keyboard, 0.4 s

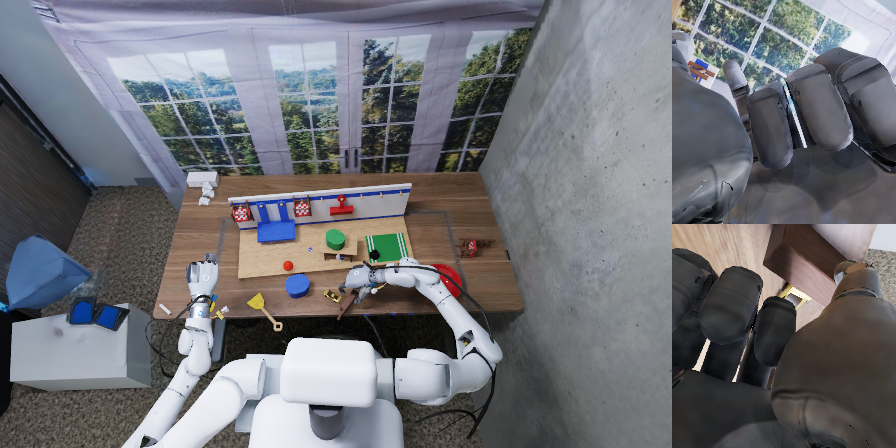R 61 1321 540, -7 99 -8, 77 0 -64, 47, tips -60 -130 244, -57 -186 245, -21 -128 155, -1 -126 152, 16 -134 143. L -445 1118 578, -54 54 64, -2 -77 64, 27, tips -72 154 216, -70 189 215, -33 154 119, -11 157 116, 4 170 108. Camera 1381, 0 83 55, 100 0 0

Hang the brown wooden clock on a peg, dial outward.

R> a1 f29 s2 z2 thumb 0 1 0 L> z3
